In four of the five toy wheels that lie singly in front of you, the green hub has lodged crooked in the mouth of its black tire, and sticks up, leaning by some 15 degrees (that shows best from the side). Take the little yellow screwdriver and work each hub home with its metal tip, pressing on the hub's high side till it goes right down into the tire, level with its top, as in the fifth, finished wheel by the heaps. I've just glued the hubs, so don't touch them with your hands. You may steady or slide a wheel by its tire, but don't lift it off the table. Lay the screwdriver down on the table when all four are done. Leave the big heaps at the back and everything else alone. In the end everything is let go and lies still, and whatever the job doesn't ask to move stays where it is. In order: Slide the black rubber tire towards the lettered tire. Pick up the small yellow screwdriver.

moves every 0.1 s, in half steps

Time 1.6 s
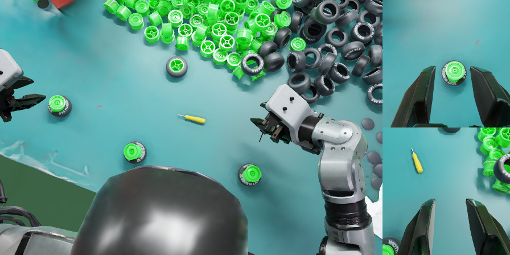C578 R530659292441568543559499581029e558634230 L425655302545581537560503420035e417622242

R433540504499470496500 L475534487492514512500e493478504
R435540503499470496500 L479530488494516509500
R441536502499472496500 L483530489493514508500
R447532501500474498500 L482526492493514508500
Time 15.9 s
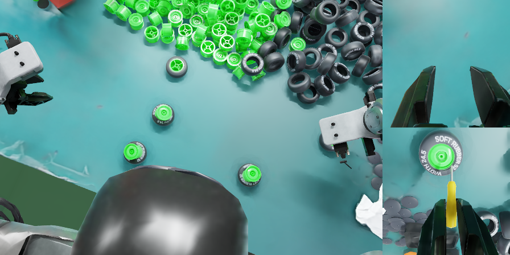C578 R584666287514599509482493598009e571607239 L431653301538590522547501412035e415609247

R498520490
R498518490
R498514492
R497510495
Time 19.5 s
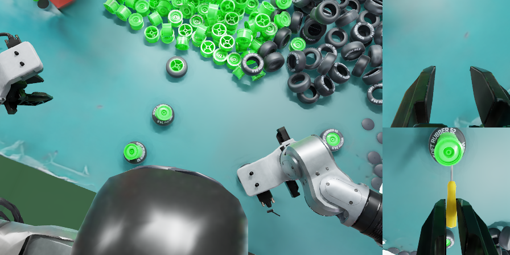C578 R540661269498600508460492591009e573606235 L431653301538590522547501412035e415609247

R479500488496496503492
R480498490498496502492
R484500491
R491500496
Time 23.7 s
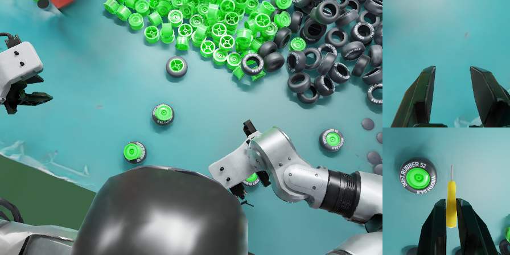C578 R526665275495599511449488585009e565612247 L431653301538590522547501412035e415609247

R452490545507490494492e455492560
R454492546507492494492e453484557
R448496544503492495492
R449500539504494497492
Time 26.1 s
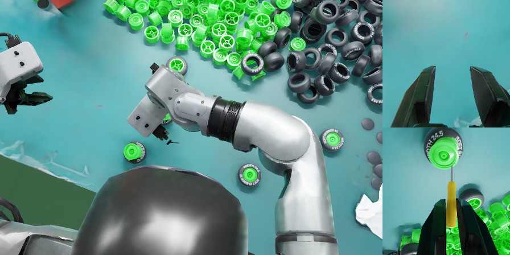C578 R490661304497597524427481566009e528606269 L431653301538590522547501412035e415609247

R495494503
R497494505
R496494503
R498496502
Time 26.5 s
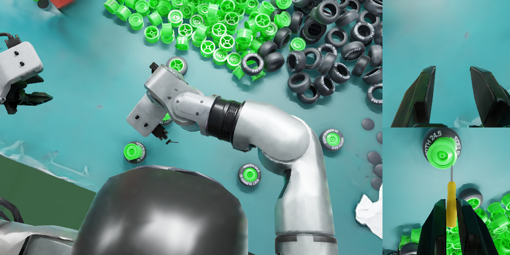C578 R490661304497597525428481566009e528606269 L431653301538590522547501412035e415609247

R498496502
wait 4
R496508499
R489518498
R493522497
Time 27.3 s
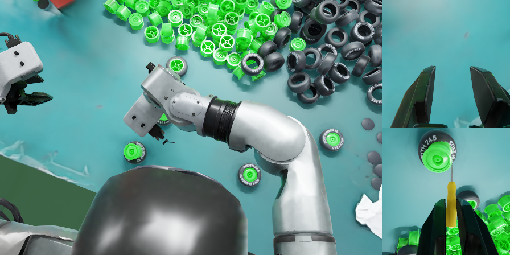C578 R488661304496597525428480566009e527606269 L431653301538590522547501412035e415609247

R502526498
R506522499
R504518499
R504516501
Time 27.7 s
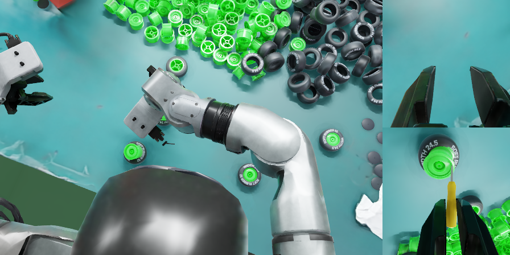C578 R488664304496597524428480567009e526608268 L431653301538590522547501412035e415609247

R504514499
R504516497
R505516497
R505516497
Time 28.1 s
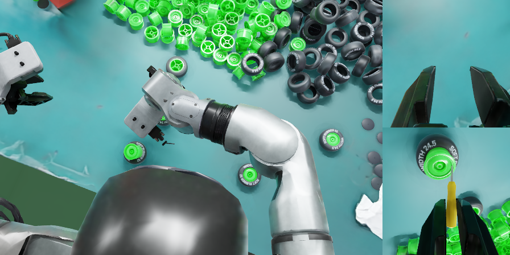C578 R488666304496597525428480567009e525609268 L431653301538590522547501412035e415609247

R505514497
R504512499
R504512499
R505516497
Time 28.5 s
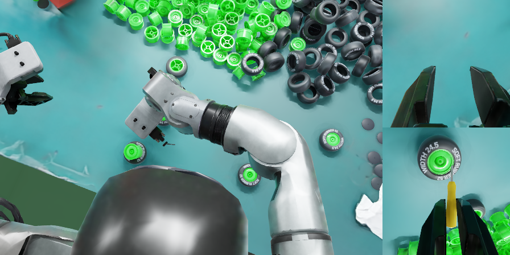C578 R488667304496597524428480567009e525610268 L431653301538590522547501412035e415609247

R507518496
R507516496
R506510499
R506508499
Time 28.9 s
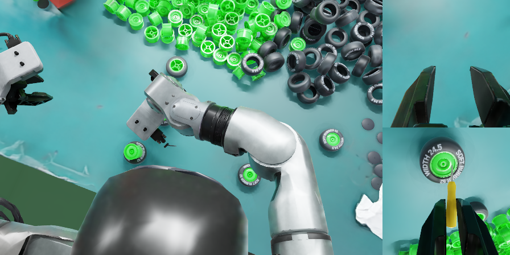C578 R488669304496597524428480567009e525610267 L431653301538590522547501412035e415609247

R506506499
R504506499
R504506499
R504504499
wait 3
R502488500
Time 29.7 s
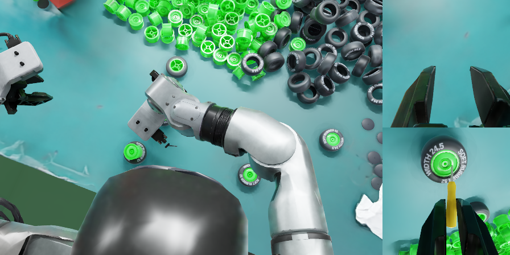C578 R489669304497597525428480567009e525610267 L431653301538590522547501412035e415609247

R502474500
R485466475495494497492
R463464450489488498492
R454468436487486499492
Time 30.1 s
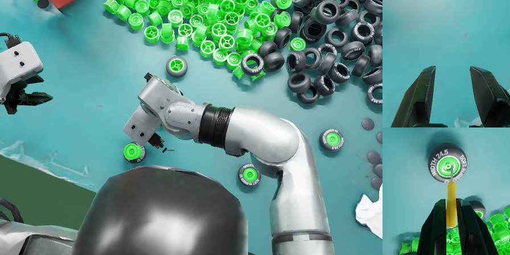C578 R486664300499597522425484564009e525608268 L431653301538590522547501412035e415609247

R463476450488490500492
R468484456490490500492
R471486461490492500492
R471488461492492500492
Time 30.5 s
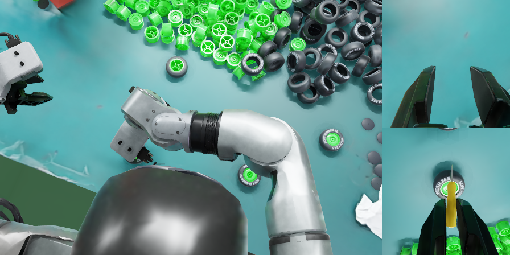C578 R482662293498598518421488560009e523607268 L431653301538590522547501412035e415609247

R477490468492494502492
R480490473494494501492
R483490477494496501492e486480501
R483492479496496501492e486478501
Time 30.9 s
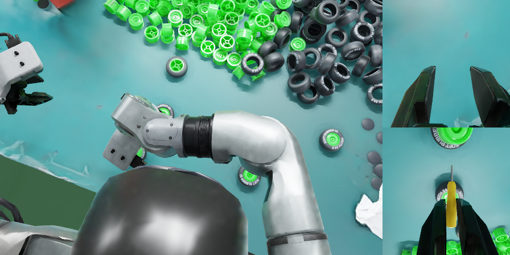C578 R479661288499599514419491558009e521606268 L431653301538590522547501412035e415609247

R487496478494496499492
R487498478494496499492
R486496482494496501492
R489496488
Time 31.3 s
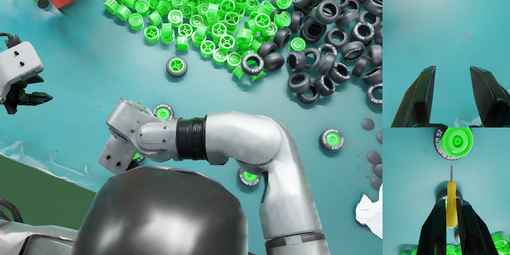C578 R477661286499599512418492556009e519604268 L431653301538590522547501412035e415609247

R492494493
R495494495
R495494495
R495494497
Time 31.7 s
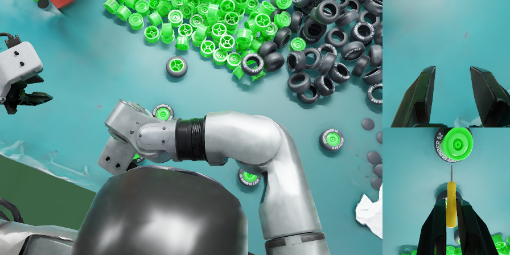C578 R477661285498599512418492556009e519604268 L431653301538590522547501412035e415609247

R495494497
R496496499
hold
hold
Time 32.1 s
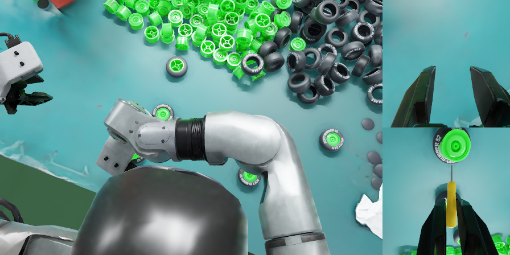C578 R476660285498599511418492556009e519604268 L431653301538590522547501412035e415609247

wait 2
R499510494
R498518490
R500524492
R501526496
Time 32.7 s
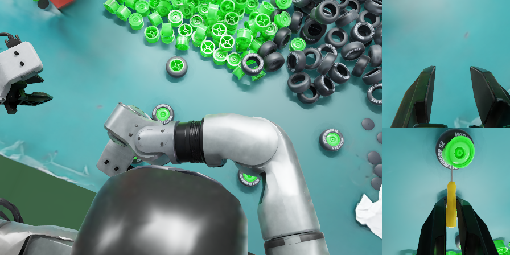C578 R476663283498600510418493556009e518605268 L431653301538590522547501412035e415609247

R502522500
R502518502
R500514502
R500514502
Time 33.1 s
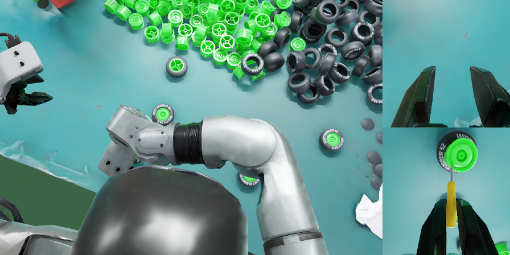C578 R476665283498600510418493557009e518607267 L431653301538590522547501412035e415609247

R500514502
R500514500
R500514500
R500512500
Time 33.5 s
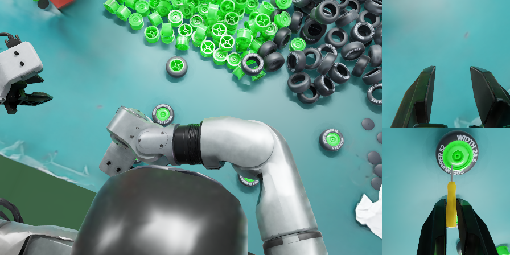C578 R476667283498600510418493557009e518607267 L431653301538590522547501412035e415609247

R502512500e496498499
R500510500
R499514496
R497516496
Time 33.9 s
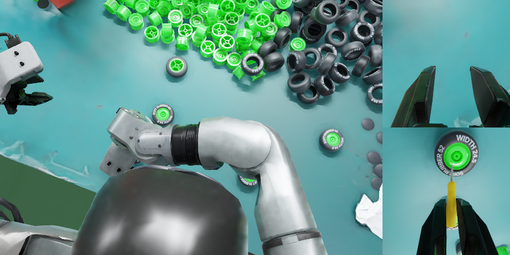C578 R476668284498599511418492556009e517607267 L431653301538590522547501412035e415609247

R496516499
R500514498
R502510500
R502506500
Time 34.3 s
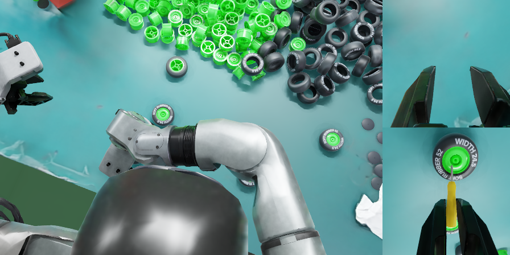C578 R475669284498599511418492556009e516608266 L431653301538590522547501412035e415609247

R502506500
R502506500
R502504498
hold
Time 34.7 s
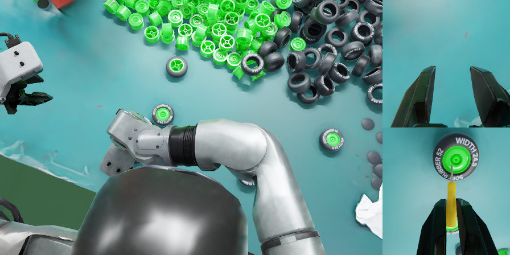C578 R475669284498599511418492556009e517608267 L431653301538590522547501412035e415609247

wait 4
R500488500
R500474500
R508470490487500507492
R517474482475502515492
R523490473464502522492
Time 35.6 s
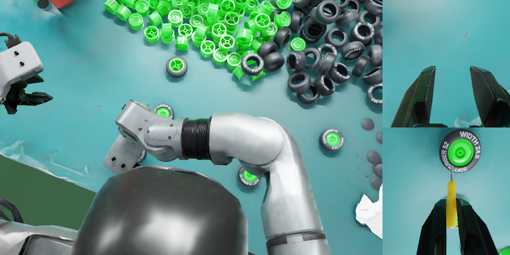C578 R478666284495600506419493559009e521607268 L431653301538590522547501412035e415609247

R523504463462498524492
R525516462463498526492
R525522464463498526492
R524528466463498526492
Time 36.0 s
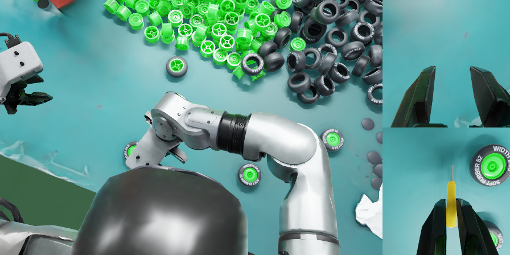C578 R485671276480596478421497561009e533612267 L431653301538590522547501412035e415609247

R525532472465500526492
R524532477465500526492
R522532477465500526492
R512524489477500517492
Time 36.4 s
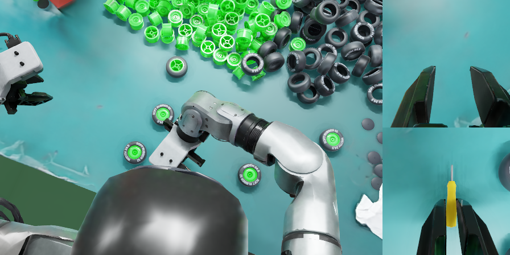C578 R490679272467585459422500562009e536619263 L431653301538590522547501412035e415609247

R504518497492500510492
R498510502
R498510500
R500506500500498500515
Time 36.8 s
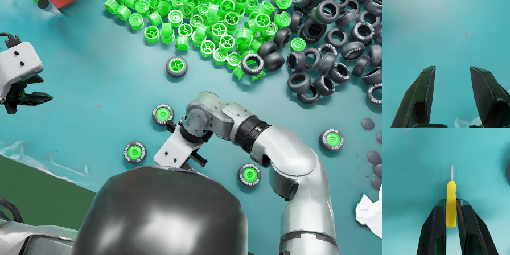C578 R490681272465583457422499562010e535621262 L431653301538590522547501412035e415609247

R502504500500498500515
R502504500500500498511
R505504497
R505504497
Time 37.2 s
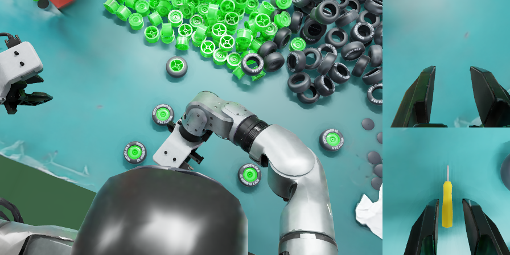C578 R489681272463583458422497562022e535622262 L431653301538590522547501412035e415609247

R504504497
R504504497
R506478499498500498510
R508456500497500496510
R507428505498498500518
R498412511499498504514
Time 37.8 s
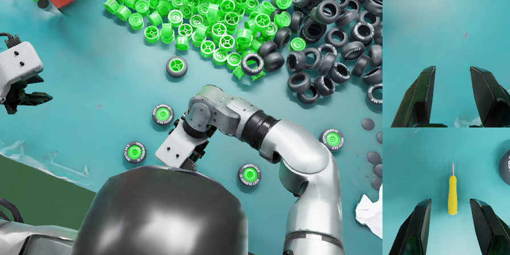C578 R492676273466584458422500563038e538618263 L431653301538590522547501412035e415609247

R503408514499498504540
R503406514499498504538
R500438508499500504523
R494468501499500504505
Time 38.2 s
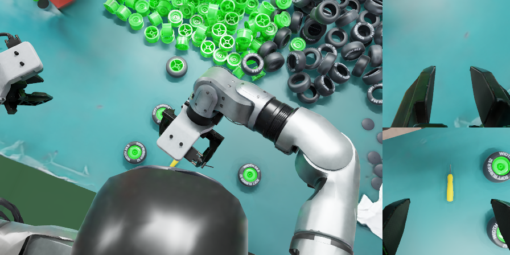C578 R493663275466584457422500562081e543611265 L431653301538590522547501412035e415609247

R492486500
R494488501
R494490501
R495490503
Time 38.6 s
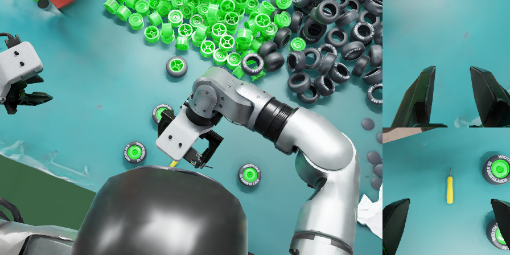C578 R493662275466583457422500562081e543611265 L431653301538590522547501412035e415609247

R496492503
R498494502
hold
hold
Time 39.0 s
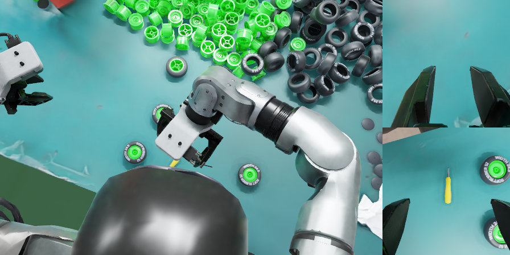C578 R493661275465583457422499563081e543610265 L431653301538590522547501412035e415609247

hold
hold
hold
hold
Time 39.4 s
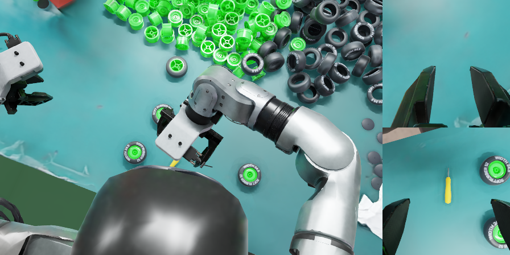C578 R493661275465583457422499562081e543610265 L431653301538590522547501412035e415609247

hold
hold
hold
hold
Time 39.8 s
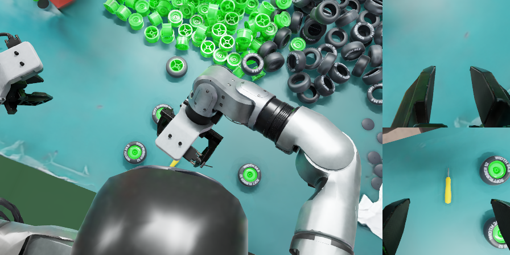C578 R493661275465583457422499562081e543610265 L431653301538590522547501412035e415609247

hold
hold
hold
hold
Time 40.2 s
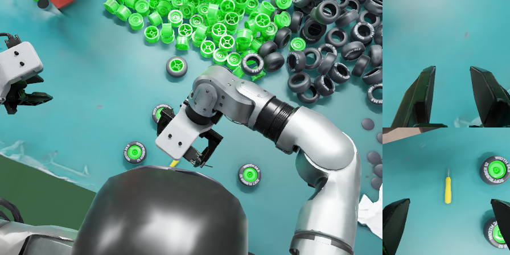C578 R493661275465583457422499562081e543610265 L431653301538590522547501412035e415609247

done
